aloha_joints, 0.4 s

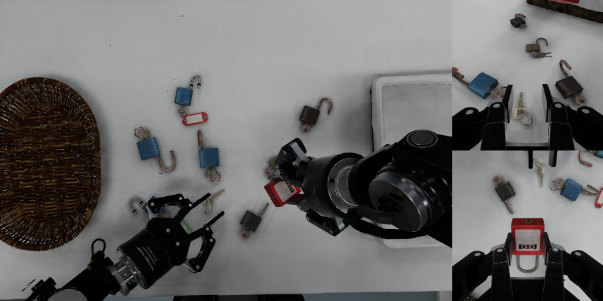R joints 84 -20 -23 83 31 -10 -33, 323 -76 124, 0 31 -95, 84 51 17, 38. L joints -2 20 -42 -88 -16 1 4, 290 45 55, 54 -68 -49, -80 -60 -5, 35. Camera 311 5 703, 12 2 -99, 1 -100 -2
[-0.029, 0.345, -0.737, -1.533, -0.275, 0.026, 0.066, 0.40, 1.462, -0.357, -0.409, 1.449, 0.549, -0.168, -0.574, 0.43]

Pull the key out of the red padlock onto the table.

[0.020, 0.471, -0.804, -1.629, -0.220, -0.174, 0.023, 0.00, 1.542, -0.471, -0.617, 1.333, 0.456, 0.092, -0.597, 0.00]
